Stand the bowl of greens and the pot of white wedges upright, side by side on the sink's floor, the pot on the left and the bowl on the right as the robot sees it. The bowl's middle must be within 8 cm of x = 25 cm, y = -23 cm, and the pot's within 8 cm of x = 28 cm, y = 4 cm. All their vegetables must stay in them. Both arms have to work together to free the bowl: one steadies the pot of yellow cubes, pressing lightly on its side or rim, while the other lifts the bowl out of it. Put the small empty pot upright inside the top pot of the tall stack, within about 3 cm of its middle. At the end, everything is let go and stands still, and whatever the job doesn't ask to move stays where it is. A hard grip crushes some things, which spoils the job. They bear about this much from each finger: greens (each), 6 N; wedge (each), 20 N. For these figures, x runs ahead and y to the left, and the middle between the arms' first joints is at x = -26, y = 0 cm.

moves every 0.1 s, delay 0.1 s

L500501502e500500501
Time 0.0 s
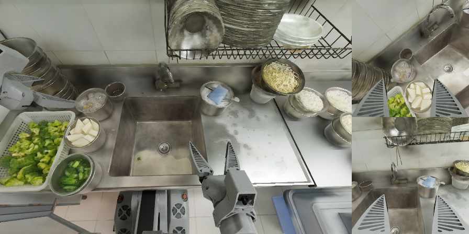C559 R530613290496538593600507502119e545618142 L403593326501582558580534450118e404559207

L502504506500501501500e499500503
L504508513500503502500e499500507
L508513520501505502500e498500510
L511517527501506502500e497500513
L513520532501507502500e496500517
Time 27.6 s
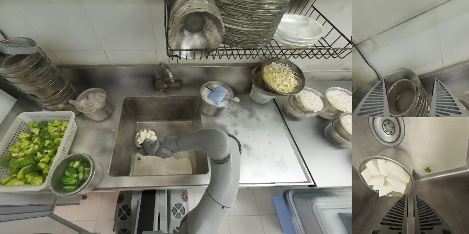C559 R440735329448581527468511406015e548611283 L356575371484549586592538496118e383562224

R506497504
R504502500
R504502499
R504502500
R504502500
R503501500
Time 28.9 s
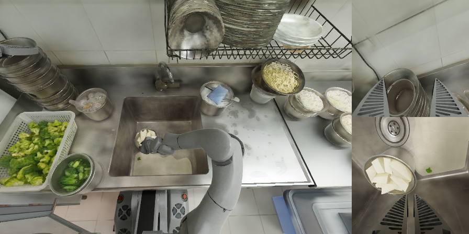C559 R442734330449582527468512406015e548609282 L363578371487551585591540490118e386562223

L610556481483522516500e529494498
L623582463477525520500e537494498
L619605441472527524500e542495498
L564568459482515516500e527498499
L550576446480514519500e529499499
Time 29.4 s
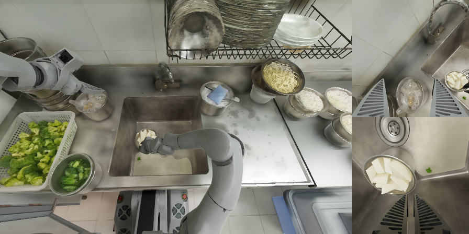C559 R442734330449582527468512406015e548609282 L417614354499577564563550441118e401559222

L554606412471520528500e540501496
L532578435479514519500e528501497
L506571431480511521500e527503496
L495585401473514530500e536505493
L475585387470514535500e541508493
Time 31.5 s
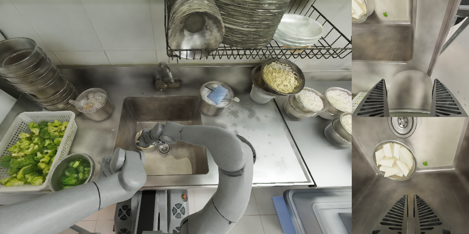C559 R440711330444582513491509401015e549598276 L415676274439579501503503400118e430564218

R482444499498492500500
R477448493496495499505
R474451489495497499505
R470456484493499499500
R468460482492502498500
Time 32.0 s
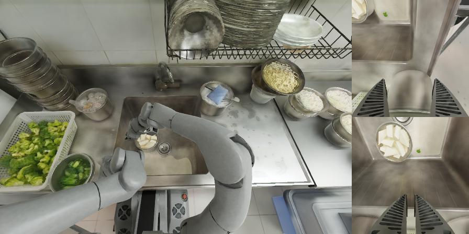C559 R428685324444583501498499400018e539588272 L415676274439579501503503400118e430564218

R466463479492504497500
R465464478492504497500
R466465476492504498500
R466465474492504498500
R470466469495502498500
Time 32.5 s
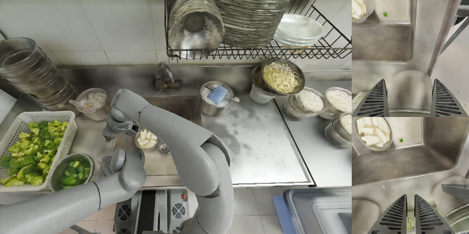C559 R411667312447585492488483402019e523581269 L415676274439579501503503400118e430564218

R474467464497501499500
R478468461
R481468461
R486475470
R489481477
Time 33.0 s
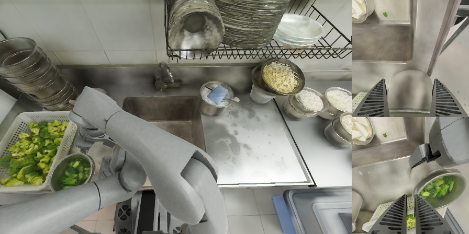C559 R402652294448585490487480403019e514574262 L415676274439579501503503400118e430564218

R493489488
R497495496
R498498498
R498498498
R498498498
R498499498
R499499498
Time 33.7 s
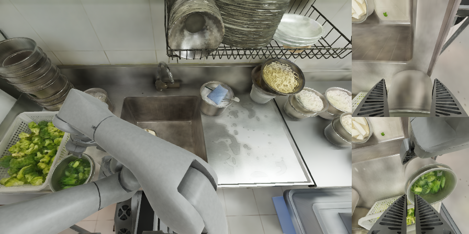C559 R400650291448585490487481403019e513572259 L415676274439579501503503400118e430564218

hold
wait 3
R498504501 L497503498500502500500
R496508502 L495505497499503500500
R494509501 L496506495498503500500e502500488
R494509500500500500500 L496505495499503500500e504501485
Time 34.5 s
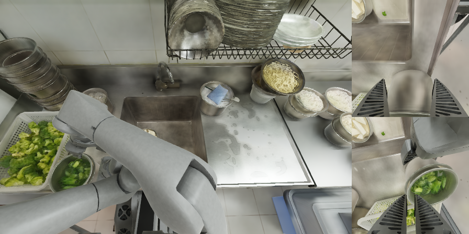C559 R399651291448585490487481403019e512572259 L413678272439579502500502400118e430564217

R495509501 L494503497500503500500
R495508501 L495504497499502500500
R495507501 L497504496499502500500
R497505500 L498503497
R497505500 L498502498
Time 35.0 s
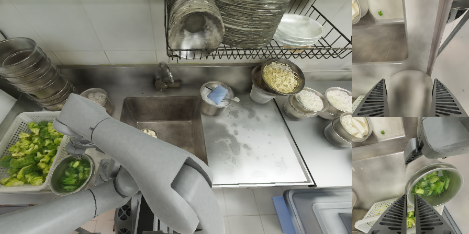C559 R398654291448585491487482402019e511573260 L411679271438578503496501400118e430564214

R496506501 L498502498e500500494
R496506501 L497502498499501499500e500500494
R497506500 L496502499
R497505500 L497501499
R497505500 L498501499
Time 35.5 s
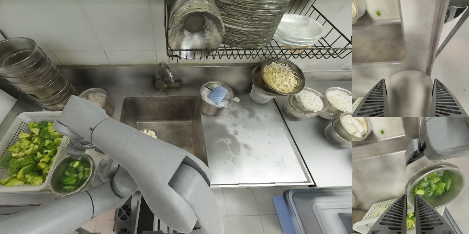C559 R396656291448585491487482402019e510573261 L409680271438579503494500400118e429564213

R497504501 L498501499
R498504501 L498501499
R498504501 L498501499
R498504501 L498501499
R498504501 L498501499
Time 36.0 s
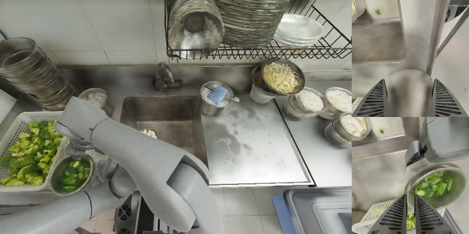C559 R396657291448585491487482402019e510574261 L408681271438579503494500400118e429563213

R497504500 L499501499
R497504500 L499501499
R498504501 L498501499
R498504501 L498501499
R498504501 L498501499
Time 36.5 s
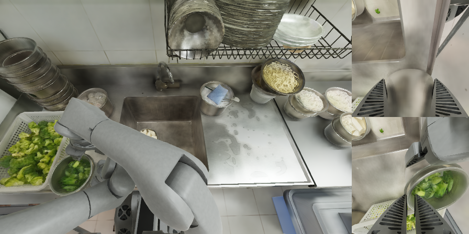C559 R395658291448585491487482402019e509574261 L407681271438579503494500400118e428563213

R498504500 L498501499
R498504500 L499501499
R498503501500500500481 L500501499500500500495
R499502501500500500481 L500501499500500500495
R499501501 L500501499500500499494
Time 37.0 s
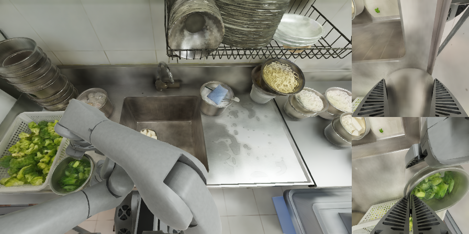C559 R395659290449585491487482402002e509574261 L406681271438579503494500400114e428563213

R499501502 L500500500500501499494
R499501502 L500499500500500500494
L500500500500500500494
L500500500500500500494
L499500500500500500494
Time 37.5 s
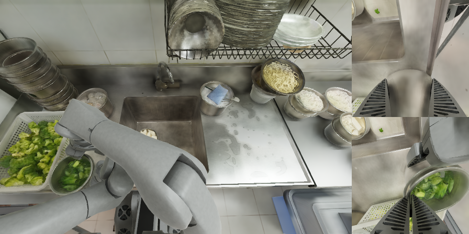C559 R394659290448585491488482402002e509574261 L406682271439579504494500400106e428563213

L499500500500500500494
L500500500500500500495
L500500500500500500495
L500500500500500500507
hold
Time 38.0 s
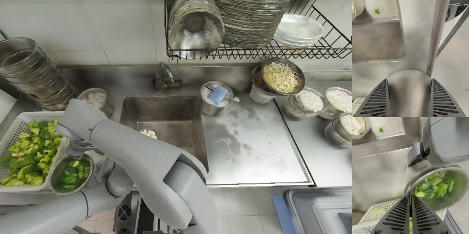C559 R394659291448585491488482402002e509574261 L406682271439579504494500400105e427563213

hold
hold
R500491500
R500481500
R503470498500503499498
R504464497500507500498
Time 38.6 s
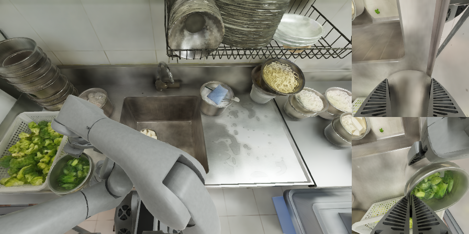C559 R395653292449585492485481403002e508573259 L406682271439579504494500400104e427563213

R505461497501512500498 L499500500500500500507
R508459500501516500498
R509469505501518500498
R508478508502518500498
R507485509502517499498
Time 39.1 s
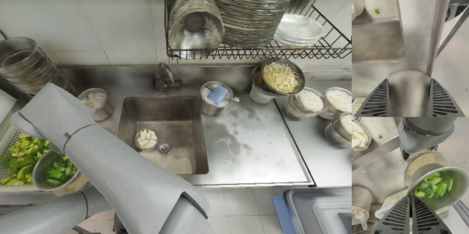C559 R399638294448585506458480411002e507567247 L406682271439579504494500400102e427563213

R505487508502517499498
R505489508502517499498
R505490507502517499498
R504490506501517498498
R504491506501517498498e481500475
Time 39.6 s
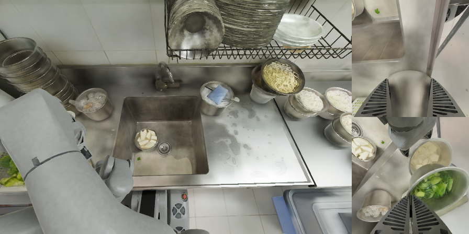C559 R402632299452585522432480430002e500563231 L406682271439579504494500400102e427563213

R503492505502516498498e484501477
R504491506502517499498
R503493504501513499498
R503497502501509498498e495501492
R500499500501504499498e502499499
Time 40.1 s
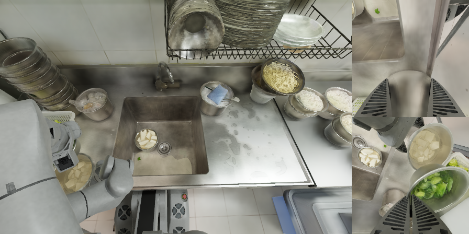C559 R404630302462586535415482450002e492564221 L406682271439579504494500400102e427563213

R497497498
R497498498
R496498498
R496498498
R496498498
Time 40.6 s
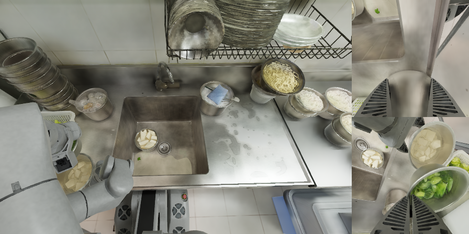C559 R404629302462585535415482451002e493564221 L406682271439579504494500400102e427563213

R497498498
R498498499
hold
hold
L501500500500500500507
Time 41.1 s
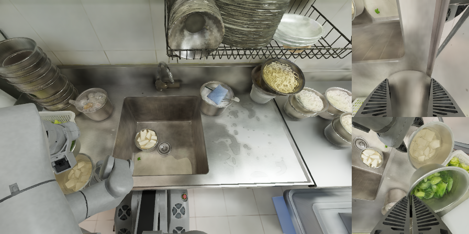C559 R403629302461585535415482450002e493564221 L406682271439579504494500400102e427563213

hold
R502500503500501500498e501500502
R508501512500503500498e505499506
R518504525499506501498e511498513 L500500499500500500507
R530508538499509501498e518497519
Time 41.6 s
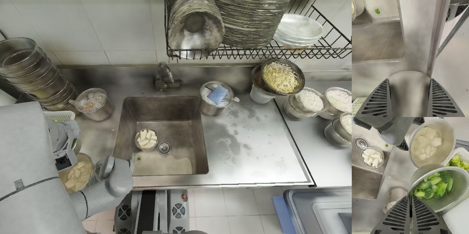C559 R406629307462585537414481453002e496563224 L406682271439579504494500400099e427563213

R541513549499511501498e524497524
R550520555498513502498e530498530
R560529560497515501498e535501535
R568540562497516500498e539505541
R575552561496516499498e543511544
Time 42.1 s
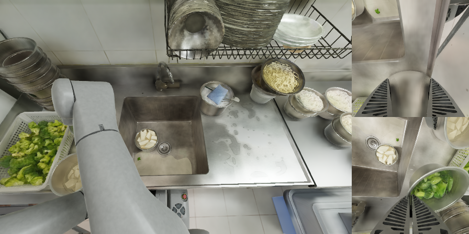C559 R433639337471585545405481476002e510564239 L406682271439579504494500400098e427563213

R580564556496516498498e546517546 L500500500500500500507
R583575550496516497498e549524546
R582583540495515497498e551532545
R580591530495514497498e552539543
R576596520496513497498e552546538
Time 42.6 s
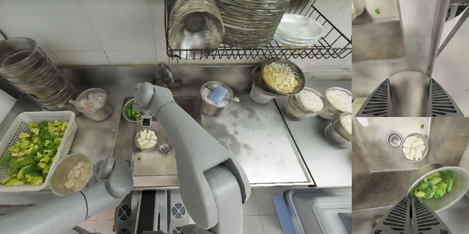C559 R476675364490588547401487503002e534577260 L406682271439579504494500400098e427563213

R569597509496512498498e551552532
R560595498497511499498e549556525
R552591490498511499498e547559518
R544585482498511500498e543561511
R536578476499511502498e540561503
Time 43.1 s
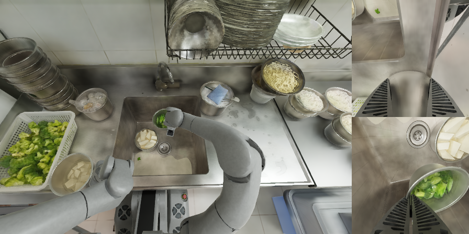C559 R506718366502588547403491522002e557602271 L406682271439579504494500400098e427563213

R530570472500511503498e537558495
R525561470500511504498e532554490
R520552469500511505498e527549485
R517542469501510505498e523543483
R514534470501510504498e519537482
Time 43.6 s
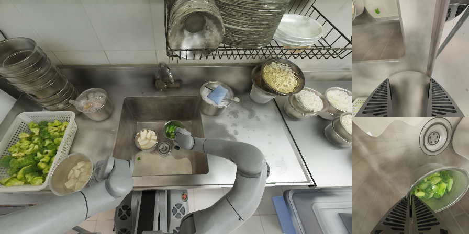C559 R519745355505586550409483539002e572627268 L406682271439579504494500400098e427563213

R513528472500509503498e515531483
R509521477500507503498e511524485
R507514483500506502498e508517488
R504509488500504501498e504510493
R500505494e502504497
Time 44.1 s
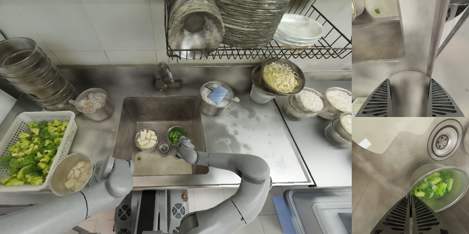C559 R524753346508586550416478550002e578638262 L406682271439579504494500400098e427563213

R500503496
R500502497
R500502498
R500502498
R500502498
R500501498
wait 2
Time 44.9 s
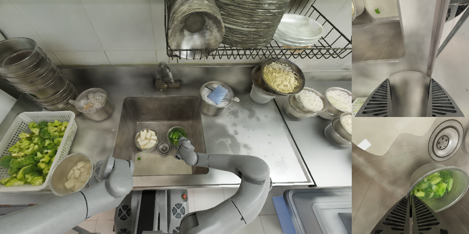C559 R524754345508586550416478550002e578639262 L406682271439579504494500400098e427563213

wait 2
R500505499499500499498 L500500500500500500522
R500509499498500498498 L500500500500500500522
R500509501 L500500500500500500513
R500509501
R499506502
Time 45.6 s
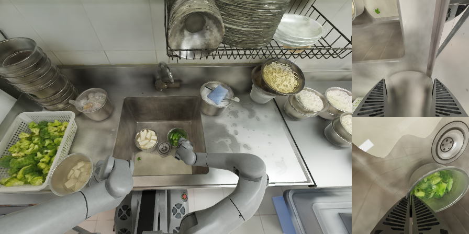C559 R524758344510587548415482550002e577640264 L406682271439579504494500400118e427563213

R498503503
R499501503501500501520
R499500503501500501520
R500500502500500500514
hold
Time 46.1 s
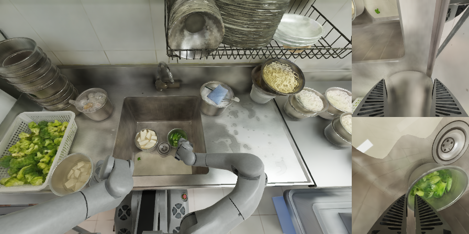C559 R524759345509587549415481550020e577640264 L406682271439579504494500400118e426562213

R499492495 L506494499499500497500
R497483490 L512489499499499494500
R495469490500500500513 L521483501499500490500
R494459493501500500513 L526478501499500488500
R492455499501500501530 L528476501499500486500
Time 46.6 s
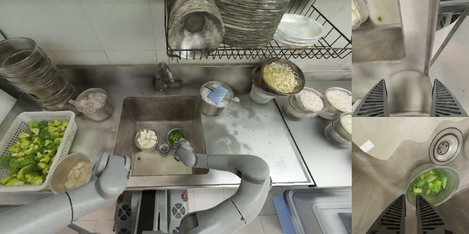C559 R522748341509587549415481549031e578637262 L413675270448585502494499400118e420561210

R490456504500500501525 L528475501500500486500
R490461509501500500525 L524479501500500488500
R492469507501500500516 L519483501500501491500
R495483503500500500508 L510491501500501495500
R498493501e498491502 L503496502
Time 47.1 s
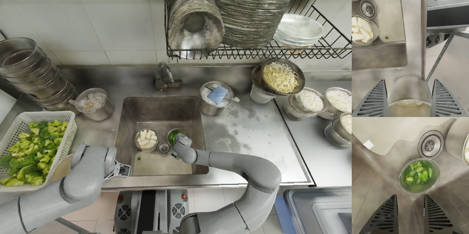C559 R518733343509587549416480550069e579631260 L423666270464593501494499400118e410559207

R499498500e498492501 L501499501
R500498501
hold
hold
hold
hold
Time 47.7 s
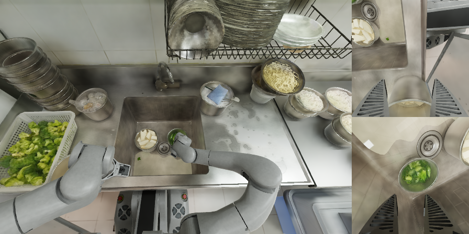C559 R518732342509587549416481550069e578629260 L423666271464593502494499400118e409559206

hold
hold
hold
hold
hold
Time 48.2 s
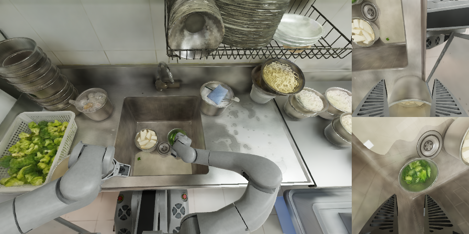C559 R518732342509587549416481550069e578629260 L423666271464593502494499400118e409559206

hold
hold
hold
hold
hold
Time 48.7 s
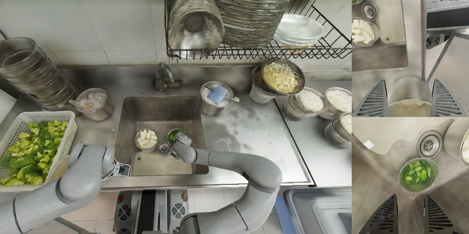C559 R518732342509587549416481550069e578629260 L423666271464593502494499400118e409559206

hold
hold
hold
hold
hold
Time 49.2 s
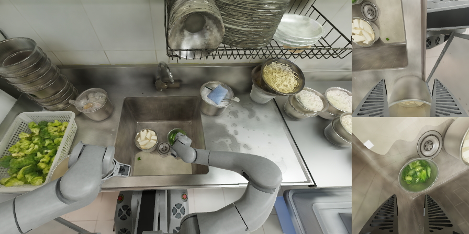C559 R518732342509587549416481550069e578629260 L423666271464593502494499400118e409559206

done
